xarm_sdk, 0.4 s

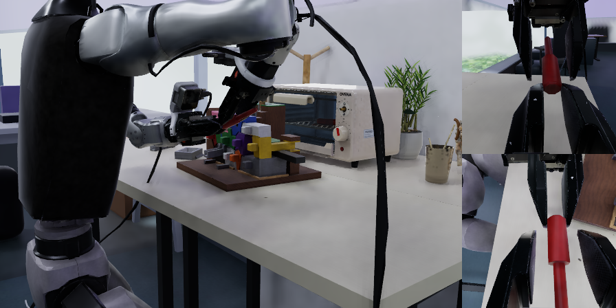R 221 -69 144, -12 59 -80, 98 21 1, 33. L 216 -47 129, 21 -97 15, -98 -21 -2, 14. Camera -232 -733 236, 55 81 -19, 83 -56 0
right.set_servo_cartesian([220.6, -69.4, 143.6, 179.2, -36.8, 102.8])
right.set_gripper_position(347)
left.set_servo_cartesian([215.7, -46.5, 129.1, -6.7, -81.5, 108.8])
left.set_gripper_position(147)

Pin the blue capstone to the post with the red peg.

right.set_servo_cartesian([225.2, -92.2, 175.1, 179.0, -36.7, 102.9])
right.set_gripper_position(350)
left.set_servo_cartesian([215.7, -43.5, 128.0, 9.8, -80.9, 94.8])
left.set_gripper_position(0)
